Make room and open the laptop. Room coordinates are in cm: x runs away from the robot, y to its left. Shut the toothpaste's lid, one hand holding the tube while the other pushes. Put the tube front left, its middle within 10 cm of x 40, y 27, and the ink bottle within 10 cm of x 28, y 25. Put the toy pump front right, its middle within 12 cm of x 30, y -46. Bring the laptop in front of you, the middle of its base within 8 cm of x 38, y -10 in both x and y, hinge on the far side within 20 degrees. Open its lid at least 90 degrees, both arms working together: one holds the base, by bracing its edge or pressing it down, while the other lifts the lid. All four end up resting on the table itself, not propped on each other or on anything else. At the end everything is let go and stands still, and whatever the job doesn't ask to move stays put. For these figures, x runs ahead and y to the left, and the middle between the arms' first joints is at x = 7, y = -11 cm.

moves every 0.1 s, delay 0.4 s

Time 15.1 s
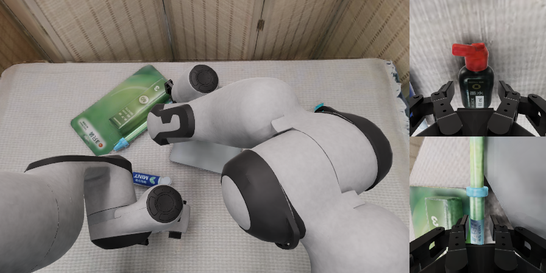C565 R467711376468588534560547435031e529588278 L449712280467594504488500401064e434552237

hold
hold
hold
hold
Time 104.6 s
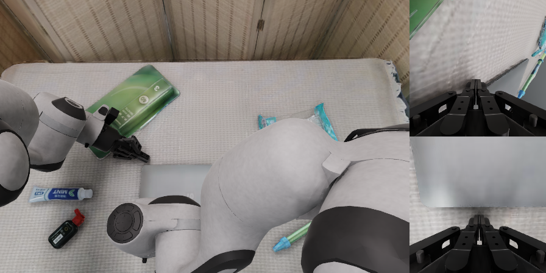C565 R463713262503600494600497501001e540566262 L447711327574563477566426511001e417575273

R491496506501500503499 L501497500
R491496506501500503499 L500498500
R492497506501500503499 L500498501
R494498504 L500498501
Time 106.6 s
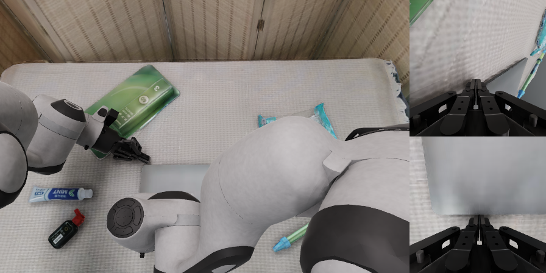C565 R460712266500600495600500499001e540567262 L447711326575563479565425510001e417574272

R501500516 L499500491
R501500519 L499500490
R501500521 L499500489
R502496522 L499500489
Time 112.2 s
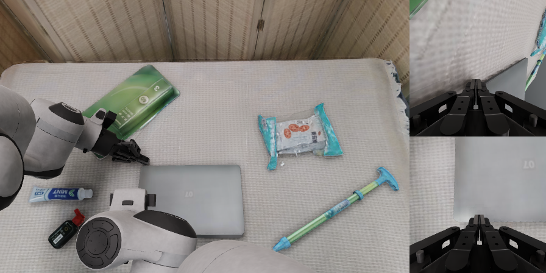C565 R457689273498598519600503500001e534551222 L447710324575563481565425510001e418572270

R517480527516501498499 L502502499
R517482529516501498499 L502502500
R518484533514502497499 L502502500
R519487535513502496499 L502502501
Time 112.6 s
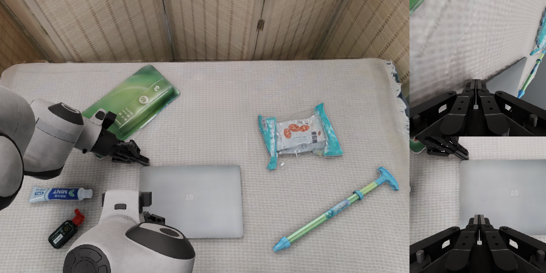C565 R457680279499593536600501501001e532551204 L447710324575563481565425510001e417572270

R518489539510502496499 L502502501
R515490541507501496499 L502502500
R512492545503501496499 L502502501
R510493547499501496499 L502502500
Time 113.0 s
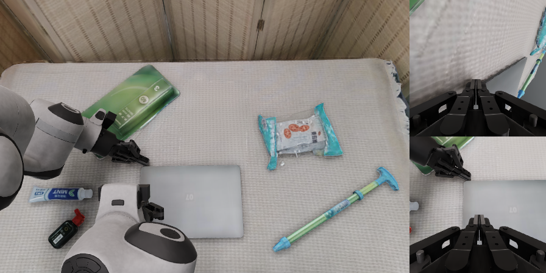C565 R457673286497588547600503501001e530553196 L447710324575563481565425510001e417572270

R508497548493500496499 L502502501
R507501547488499497499 L502502501
R505506544484499498499 L502502500
R502507532485499499499 L502502501
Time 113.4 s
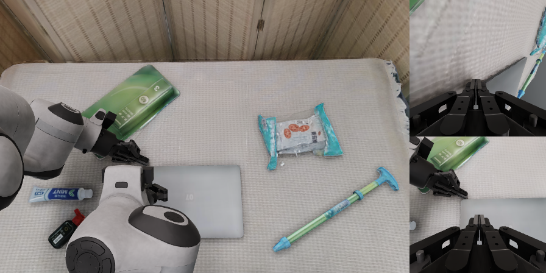C565 R459669297499585553600502499001e527554197 L447710324575563481565425510001e417572270

R500505525486499500499 L502502501
R499503517488498501499 L502502501
R501503510491498499499 L502502500
R504506512491499498499 L502502501
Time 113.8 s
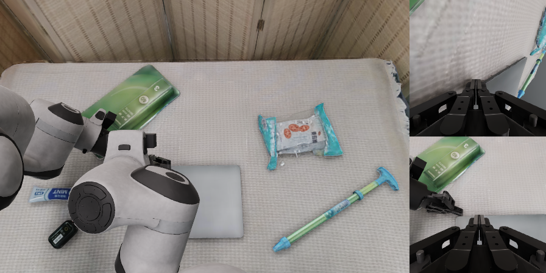C565 R461667312502587549600499498001e527552209 L447710324575563481565425510001e417572270

R506510514491499496499 L502502501
R507512517492500495499 L502502501
R510513515495500494499 L502502501
R510516514496501493499 L502502506
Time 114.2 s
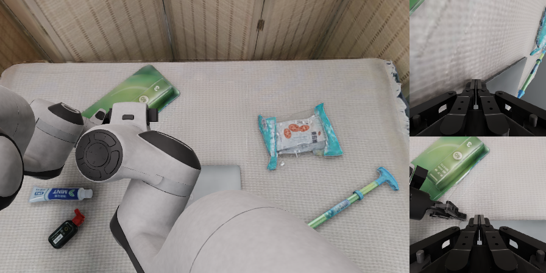C565 R460665319498591540600503500001e531552222 L447710324575563481565425510001e417572270

R509518510495501493499 L502502510
R508519509495501493499 L502502513
R509519510495501494499 L502502516
R509519507496501494499 L502502517
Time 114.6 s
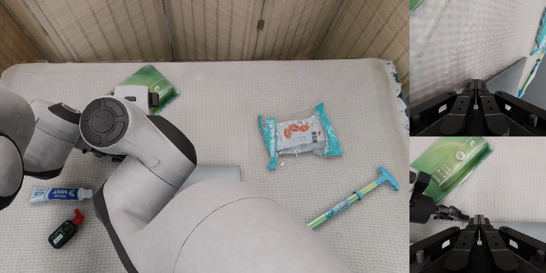C565 R459664324495594535600505501001e528553223 L447710324575563481565425510001e417572270

R509519506496500494499 L502503520
R508519506495500495499 L501504522
R507520506495500495499 L500505525
R508520505495500495499 L500506525
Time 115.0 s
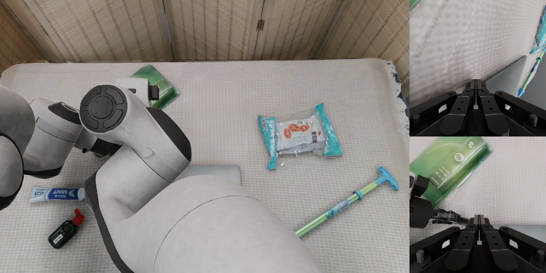C565 R459664328496594533600504500001e524554224 L447710324575562479565425509001e417572270

R508520503496501495499 L499507525
R507520500496501495499 L499508524
R507519498496500495499 L499508523
R507519497496500496499 L499508522
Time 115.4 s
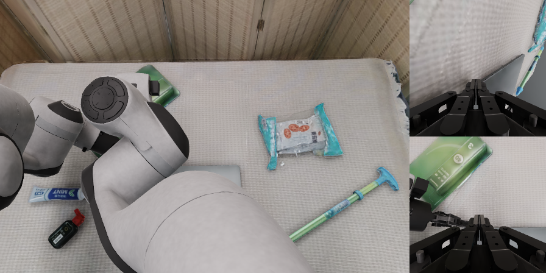C565 R459664330497595531600503500001e522555224 L448709324576561478564424508001e417572270

R507519497496500496499 L499507522
R507519497496501496499 L499507522
R507519497496501496499 L499507522
R507519497496500496499 L499507522
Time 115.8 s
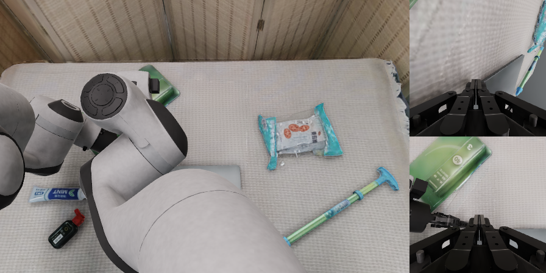C565 R459665331497595531600503500001e521555224 L448709324576561478564424508001e417573271

R508519497496500496499 L499507522
R508519497496500496499 L499506521
R508519497496501496499 L499505518
R508519497496501496499 L499502513
R508519497496501496499 L498500508
R508519497496501496499 L498498504
R508519497496501496499 L498497502
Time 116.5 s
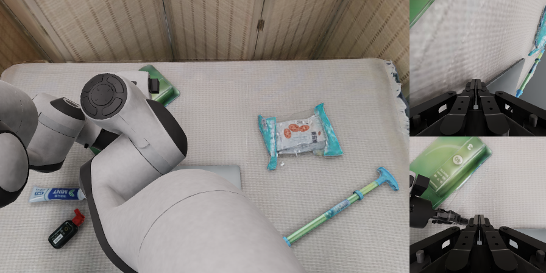C565 R459665331497595531600503500001e521555224 L448710327576562478565424510001e417574272

R506516499497500496499 L499497502
R504511501498500497499 L499497501
R501505501 L499497501
L499497501
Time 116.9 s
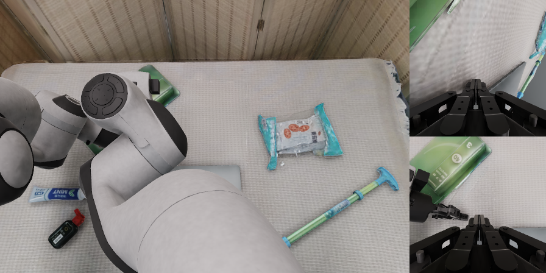C565 R460666330498595530600502500001e520556225 L448711330575562478565425510001e417576274

L499497501
L499497501
L499497501
L499497501
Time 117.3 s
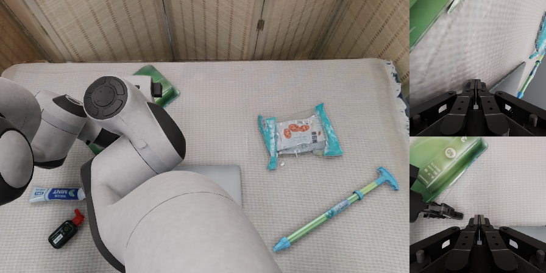C565 R461670330501596528600499500001e517557225 L448711330575562478565425510001e417576274

L499497501
L499497501
L499498501
L499498500
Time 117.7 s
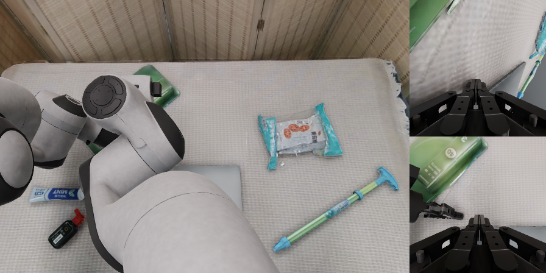C565 R461669330501596528600499500001e517557225 L448711330575562478565425510001e417576274

L499498500
L499497500
R499498497e504498499 L499497499
R498494491500500501499e511495497 L499497499
R496489481500501503499e522490495 L499497499
R494486468499502504499e536484494 L499497499
R494487452497503505499e552480497 L499497499
R496496436494503506499e566479505 L499498499
R498510423490503507499e575481518 L500498499
R499527411486502507499e577487532 L500499498
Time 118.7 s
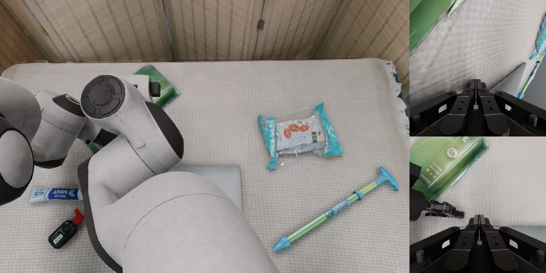C565 R461669330501596528600499500001e517557224 L447711330575562478565425510001e417576274

R501542403483501506499e574495546 L500499498
R502555394481499504499e567504558 L500499498
R503568384478498502499e557512569 L500499498
R502555409482498502499e541513558 L500500498
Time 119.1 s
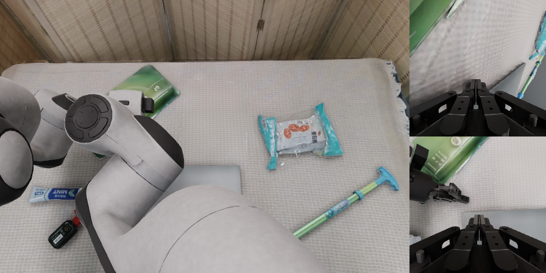C565 R457665318500596527600501497001e527553223 L447711331575562479565425510001e417576274

R503551415483497501499e530518558 L500500498
R505546424486497500499e521520554 L500500497
R506543429487497498499e514521550 L500500497
R505536439489498498499e509519542 L500500497
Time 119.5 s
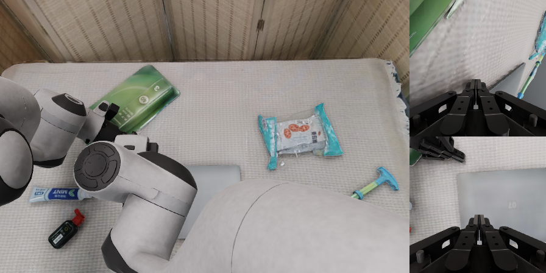C565 R458678290498599513600502496001e543552233 L447711331575562479565425510001e418576274

R503525457492498499499e507515532 L500500498
R501515475496499501499
R500510485
R500509488
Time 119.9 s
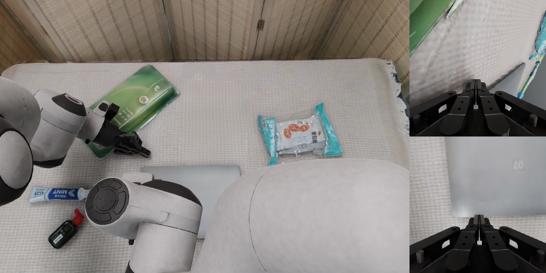C565 R460690271500600500600500499001e548555244 L447711331575562479565425510001e418576274

R500509488
R500509488
R500509488
R500508488
